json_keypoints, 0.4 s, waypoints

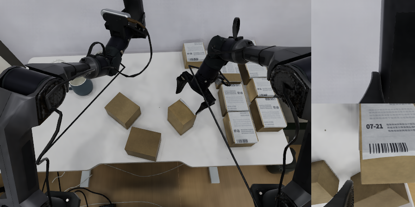R 332 -109 169, -22 34 -91, -83 -56 -1, 99. L 584 72 343, 93 -37 8, -37 -93 0, 62. Camera -1 3 770, 48 1 -88, -3 -100 -3
{"right": {"points": [358.7, -149.3, 278.9, 381.0, -75.2, 169.5, 282.7, -142.5, 168.8]}, "left": {"points": [472.9, 116.4, 333.4, 568.9, 34.1, 342.3, 599.2, 110.3, 342.7]}}

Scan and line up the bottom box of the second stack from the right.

{"right": {"points": [349.2, -134.4, 194.5, 369.5, -60.2, 84.7, 271.7, -128.9, 85.2]}, "left": {"points": [471.9, 113.9, 333.2, 571.2, 39.7, 342.1, 595.0, 99.8, 342.3]}}
